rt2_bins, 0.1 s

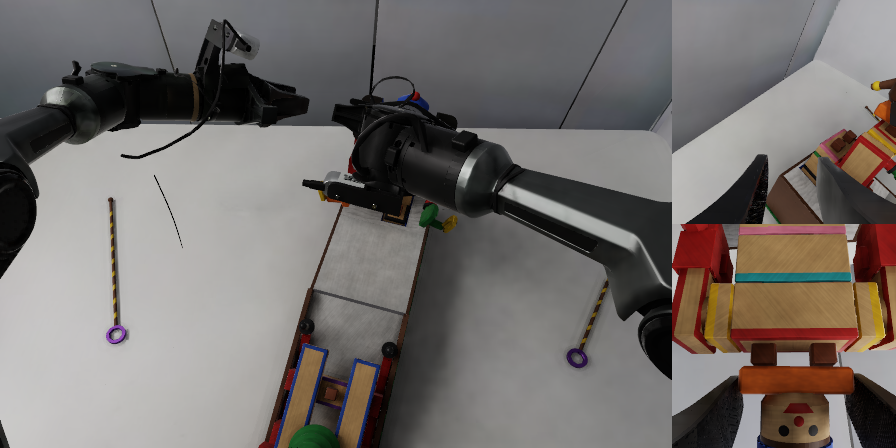R 434 -80 229, 78 -19 -60, 29 95 8, 59. L 495 71 219, 40 -84 -36, -77 -52 36, 26. Camera -35 5 665, 58 1 -81, 1 -100 0

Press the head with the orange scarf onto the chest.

0 128 127 128 130 129 127 131 128 128 130 127 128 129 183
